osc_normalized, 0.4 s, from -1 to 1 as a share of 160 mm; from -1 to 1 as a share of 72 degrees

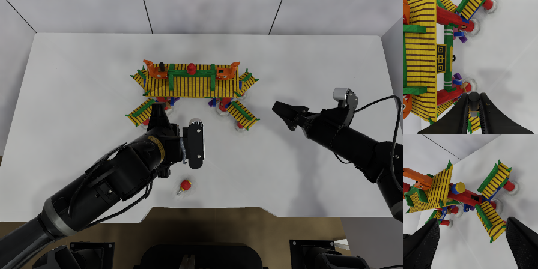R 347 -193 201, 65 62 -44, 13 -67 -73, 68. L 290 61 219, 53 -21 -82, -85 -3 -53, 10. Camera 121 4 750, 29 0 -96, 0 -100 0

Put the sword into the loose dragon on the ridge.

[-0.002, -0.008, 0.000, -0.004, 0.003, -0.002, -0.38, 0.315, -0.255, 0.264, -0.310, -0.055, 0.350, 1.00]
